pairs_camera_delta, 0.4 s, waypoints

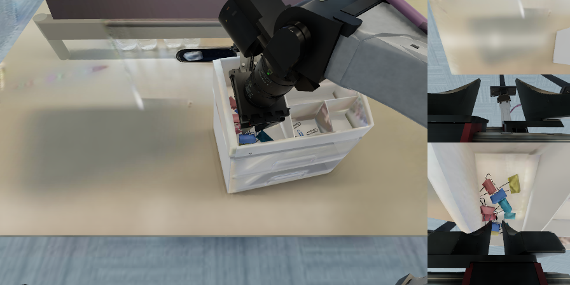R 70 -33 459, -12 15 98, 98 -15 14, 25. L -359 -60 313, 0 5 100, 100 0 0, 87. Camera 550, 0 -52 -85

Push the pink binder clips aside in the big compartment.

R: position x=-6 y=+0 z=-2 rotation rx=+0.3 ry=-1.0 rz=+0.0 grip=-1 | L: position x=+0 y=+0 z=+0
